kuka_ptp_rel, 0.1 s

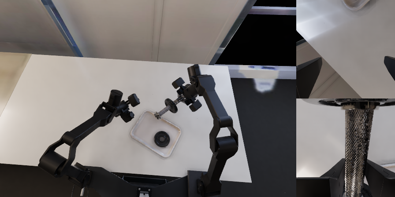R joints 11 121 109 -67 -12 60, 434 -176 150, 13 24 -96, -72 -64 -26, 20. L joints -23 98 57 -2 12 126, 403 96 106, 57 -46 -68, -22 71 -67, 86. Camera 58 -8 914, 43 2 -90, 7 -100 1

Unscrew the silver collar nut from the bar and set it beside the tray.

R: GRIP(0.3)
L: PTP_REL {A1 -0.54, A2 -1.02, A3 -2.78, A4 4.38, A5 -0.34, A6 3.22}
